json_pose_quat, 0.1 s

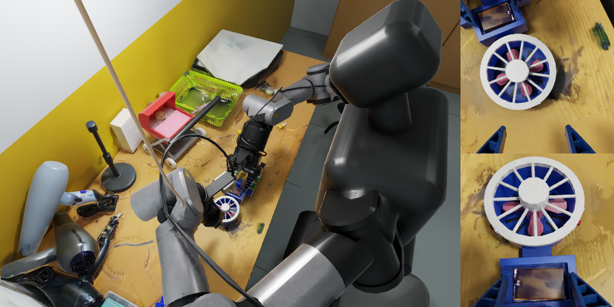R 309 49 46, 1 62 -78, 100 -1 0, 49. L 309 192 123, -15 -40 -90, -93 36 0, 45. Camera 118 469 866, 27 -53 -81, -89 -45 0
{"right": {"position": [0.309, 0.049, 0.046], "rotation": [0.231, -0.672, -0.663, -0.235], "gripper": 0.049}, "left": {"position": [0.309, 0.192, 0.123], "rotation": [0.180, 0.552, -0.805, 0.123], "gripper": 0.045}}

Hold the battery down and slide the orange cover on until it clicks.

{"right": {"position": [0.309, 0.049, 0.048], "rotation": [0.230, -0.671, -0.664, -0.237], "gripper": 0.056}, "left": {"gripper": 0.046}}
